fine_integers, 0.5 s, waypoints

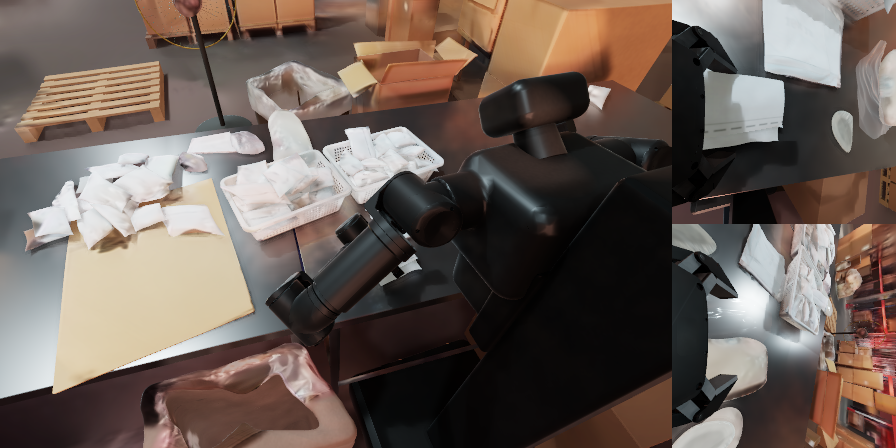R 353 -422 195, 74 32 -59, 39 -92 -1, 107. L 219 114 23, 5 -52 -85, -99 -12 1, 107. Camera -350 489 899, 66 -21 -72, -31 -95 0
35335,-42164,19459,-25930,-5106,-13151,10660,21919,11368,2334,20337,-17940,5634,10660

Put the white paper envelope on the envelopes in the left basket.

35335,-42164,19459,-25930,-5106,-13151,10660,21988,11014,1941,20311,-17960,5703,10270
